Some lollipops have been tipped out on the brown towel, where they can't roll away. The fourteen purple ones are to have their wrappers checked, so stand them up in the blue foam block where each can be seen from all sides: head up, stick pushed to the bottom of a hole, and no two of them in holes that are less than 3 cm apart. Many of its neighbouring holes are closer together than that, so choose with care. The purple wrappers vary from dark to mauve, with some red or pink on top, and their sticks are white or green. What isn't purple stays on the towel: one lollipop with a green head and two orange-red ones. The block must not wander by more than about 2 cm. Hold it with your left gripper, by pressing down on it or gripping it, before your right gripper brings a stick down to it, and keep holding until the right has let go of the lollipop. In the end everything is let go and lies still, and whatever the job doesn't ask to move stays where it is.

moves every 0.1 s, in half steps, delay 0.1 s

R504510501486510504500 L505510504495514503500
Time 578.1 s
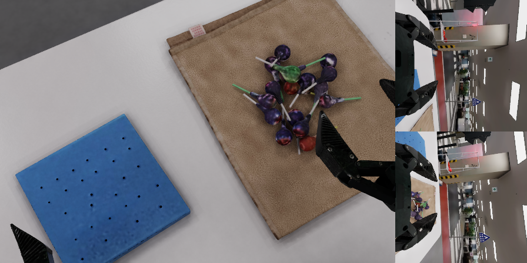C566 R540636330449504586586507550095e611622197 L431635285464496593593502536095e474627141

R508518502472518510500 L508522507493528504500
R504522501452524513500e495506509 L504536507484544510460
R508528502436528510500e484524537 L507544511477558514460
R501518502435516499500 L500544513472558516460
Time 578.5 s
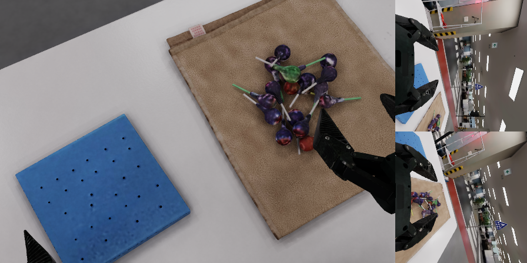C566 R542646330464534587592528527095e606625201 L436642288497506600600509503074e461623141

R512516510436510491500 L500546513469556518460
R520520517439498479500e397564684 L502548513465554519460
R519520520444484472500e414536725 L504552516461552517460
R525526522455468461500e491500721 L507552519457546516466
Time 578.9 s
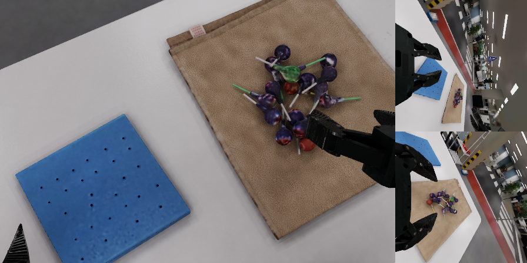C566 R543654328470570565595528514095e598633224 L439654289535533588590514459020e439616150

R526530525462452455500e569462718 L505556518451540516480
R529532528479448454500e592446679 L507550519456532514494
R532538525491450455500e582442630 L502544520461522511500
R519532514500470473500 L504536514474512504500
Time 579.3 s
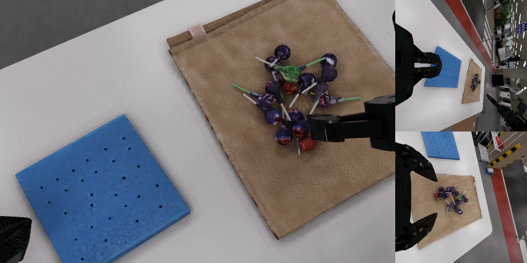C566 R547660332475586545592505540095e604629251 L440667291549563560576503435000e427612166

R499524498502482488500 L504522514487504502500
R499512498501492496500e515492505 L501518502493502502500
R500502500e512494502 L501504502
hold
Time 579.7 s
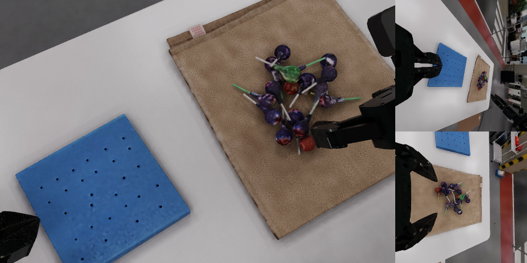C566 R548663332476587544588500547095e608626256 L441670292549567555575500434000e426611174

hold
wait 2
R493484502504508507500 L504506501
R487468502507514512500 L506510500
R482460505525518527500e511522416 L510520501
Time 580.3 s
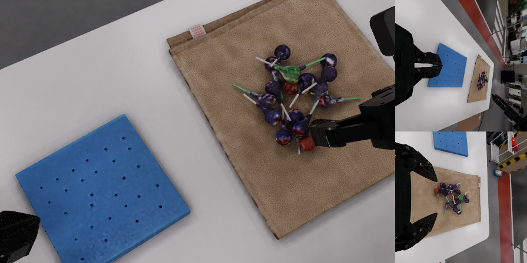C566 R546660332475584547590503543095e610627250 L441670293549567555575500433000e426612174

R477456506542520540500e544516357 L513528500
R480450498562506544500e600476311 L517534499
R483458495568496538500e605450321 L518536501498498499500
R479468481558488524500e581448366 L513522500
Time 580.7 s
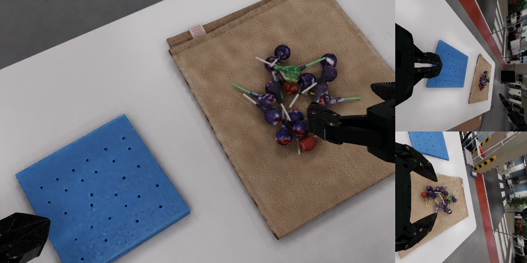C566 R544652338464556574593513535095e618626230 L444676293549567556575500434000e428614175

R475478471557476518500e560450399 L507520498
R482502469533480508500 L500514500
R495518484534484506500 L502520499
R493498496534486506500 L502514501
